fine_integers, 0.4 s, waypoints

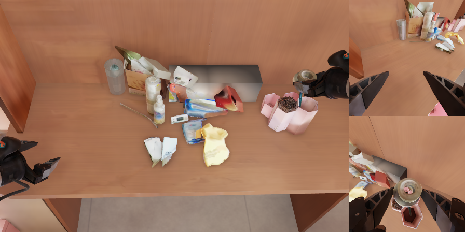R 595 -408 191, 68 36 -64, 47 -88 -1, 58. L 436 295 84, 66 -46 -59, -57 -82 0, 79. Camera 3 -6 849, 59 -5 -81, -3 -100 4
59465,-40785,19073,-25911,-6386,-12115,5848,43598,29530,8422,24593,-7741,12543,7918

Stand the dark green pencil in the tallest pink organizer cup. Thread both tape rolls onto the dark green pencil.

59383,-40661,17125,-25891,-6406,-12079,1764,43604,29538,8441,24602,-7743,12530,7960
